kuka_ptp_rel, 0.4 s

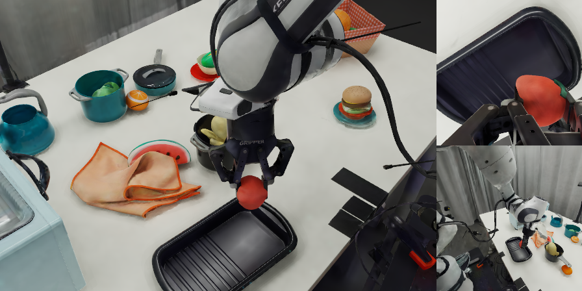R joints -43 13 37 -141 5 140 -140, 428 -12 114, -18 19 -96, -76 -65 1, 41. Camera 200 434 680, 41 -61 -68, -83 -55 0

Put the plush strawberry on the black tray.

PTP_REL {A1 0.59, A2 0.30, A3 0.33, A4 -1.69, A5 0.16, A6 2.07, A7 0.67}
GRIP(1.0)
